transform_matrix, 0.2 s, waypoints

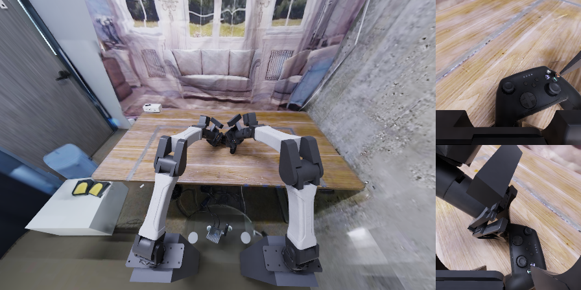R 528 -48 76, 47 63 -61, 80 -60 0, 74. L 578 38 14, 46 -61 -64, -79 -62 2, 41. Camera -30 25 638, 69 1 -72, 2 -100 1
right matrix: 0.365 0.802 0.474 0.528 0.493 -0.598 0.633 -0.048 0.790 0.003 -0.613 0.076; gripper: 0.074
left matrix: 0.412 -0.787 0.460 0.578 -0.496 -0.617 -0.611 0.038 0.765 0.023 -0.644 0.014; gripper: 0.041

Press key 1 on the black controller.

right matrix: 0.397 0.801 0.447 0.521 0.500 -0.598 0.626 -0.049 0.769 -0.025 -0.638 0.055
left matrix: 0.396 -0.793 0.464 0.579 -0.496 -0.610 -0.618 0.037 0.773 0.014 -0.634 0.018; gripper: 0.000
